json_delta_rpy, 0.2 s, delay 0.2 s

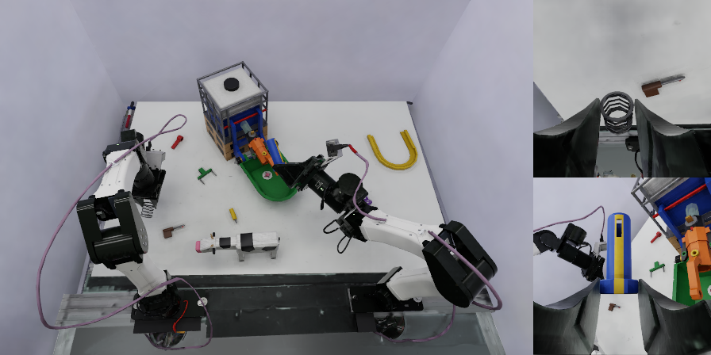R 306 -11 256, 71 69 12, 56 -46 -69, 38. L 286 386 90, 11 4 -99, -12 -99 -5, 35. Camera -169 60 981, 52 -3 -86, -3 -100 2

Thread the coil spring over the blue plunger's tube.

{"right": {"position": {"x": -3.5, "y": -0.6, "z": -1.9}, "rotation": {"roll": -2.0, "pitch": -1.3, "yaw": -2.7}, "grip": 0.00}, "left": {"position": {"x": 9.8, "y": -21.5, "z": 12.9}, "rotation": {"roll": -3.0, "pitch": -2.1, "yaw": 0.6}, "grip": 0.00}}
